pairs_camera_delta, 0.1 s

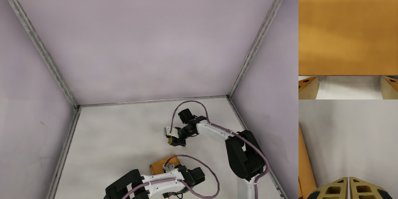R 118 243 882, -60 57 56, -4 -72 69, 0. L 113 438 774, -10 55 83, 94 -22 25, 66. Camera 884, -3 -68 -73

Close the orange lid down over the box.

R: position x=+0 y=+0 z=+0 rotation rx=+0.1 ry=+0.0 rz=+0.0 | L: position x=-5 y=-27 z=+10 rotation rx=+2.7 ry=+6.1 rz=+2.4 grip=+1
